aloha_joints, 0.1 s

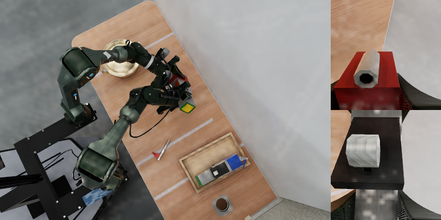R joints 32 96 -65 -47 47 -33, 392 -32 160, 62 -21 -75, 78 13 61, 42. L joints 10 110 -57 -86 52 -5, 421 60 102, 52 -69 -50, 77 13 62, 48. Camera 213 -201 1102, 10 18 -98, 87 -49 0
[0.166, 1.920, -0.987, -1.505, 0.907, -0.093, 0.48, 0.561, 1.670, -1.141, -0.819, 0.819, -0.573, 0.42]

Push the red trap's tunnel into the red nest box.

[0.162, 1.917, -0.984, -1.503, 0.885, -0.108, 0.03, 0.564, 1.670, -1.139, -0.817, 0.817, -0.569, 0.00]
